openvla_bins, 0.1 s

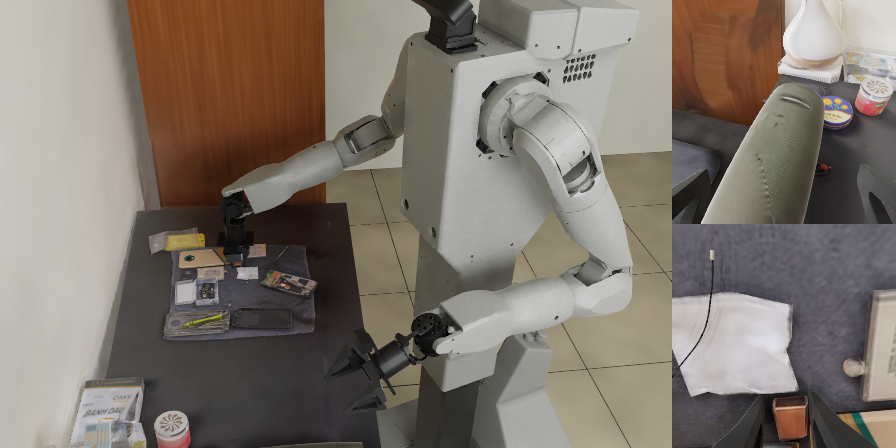R -284 114 2125, 1 83 56, -100 3 -3, 27. L 7 324 1404, -85 52 -9, -40 -51 77, 89. Base. Camera 1306, 0 -83 -56

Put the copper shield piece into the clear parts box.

128 127 127 128 127 127 60 128 128 128 128 128 128 252 128 128 128
